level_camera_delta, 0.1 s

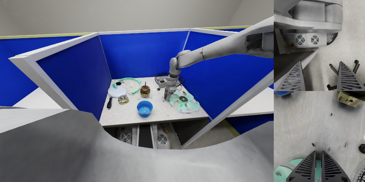R 255 542 501, 0 100 0, -13 0 99, 18. L -246 634 77, 1 99 16, -6 16 -99, 119. Base. Head 4 42. Camera 556, -2 66 75, 100 3 0

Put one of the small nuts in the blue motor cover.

R500500501500500500494 L500500500 B500500500 E500499
